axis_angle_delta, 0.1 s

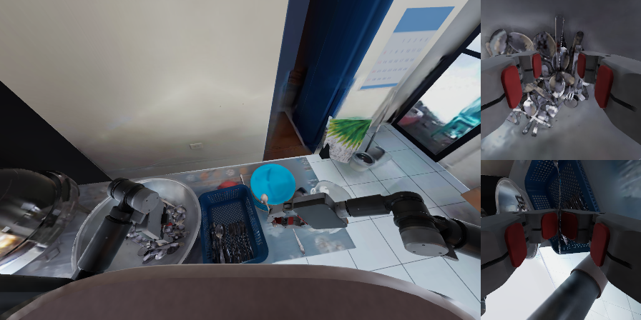R 316 -117 264, 16 67 -73, -27 -68 -68, 6. L 307 341 115, 0 1 -100, -99 -15 0, 63. Base. Head 0 50. Camera 78 0 933, 63 0 -77, 0 -100 0

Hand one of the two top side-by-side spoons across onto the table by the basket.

right position: -0.1 -0.6 -0.5; rotation: -0.13 -0.82 0.56 4.4; gripper: 0.6
left gripper: 6.0
base: 0.0 0.0 0.0
